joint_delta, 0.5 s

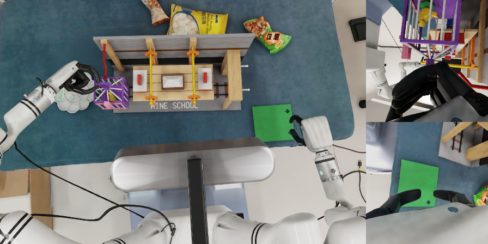R joints 6 -63 -7 -96 -91 89 -11, 292 -375 149, 34 39 -86, 91 9 40, 20, tips 2 102 116, -13 121 146, -18 70 92, -34 75 80, -51 77 69. L joints -54 -56 4 -64 114 53 -101, 462 234 267, -28 -89 -36, 96 -27 -10, 7, tips -3 101 110, 16 112 143, 20 69 88, 37 74 78, 53 78 69. Camera 193 3 1127, 15 -1 -99, -10 -100 0

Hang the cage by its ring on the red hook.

R500500500500500500500505t500500499i500499500 L476428520625517514428493t500500500i500500500
